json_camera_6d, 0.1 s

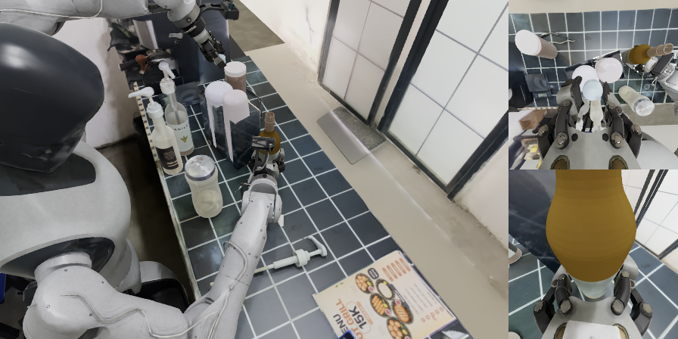R 47 -55 994, 12 -64 76, 99 8 -8, 79. L -102 -320 890, 44 44 78, 38 70 -61, 33. Camera 852, -1 -64 -77
{"right": {"position": [0.047, -0.055, 0.994], "rotation": [0.011, -0.760, -0.650, 0.993, 0.083, -0.081], "gripper": 0.079}, "left": {"position": [-0.102, -0.320, 0.890], "rotation": [0.813, -0.565, -0.145, 0.378, 0.700, -0.606], "gripper": 0.033}}

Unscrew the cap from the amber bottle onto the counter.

{"right": {"position": [0.047, -0.055, 0.994], "rotation": [0.010, -0.760, -0.650, 0.993, 0.083, -0.081], "gripper": 0.039}, "left": {"position": [-0.125, -0.333, 0.914], "rotation": [0.821, -0.553, -0.142, 0.365, 0.700, -0.614], "gripper": 0.000}}
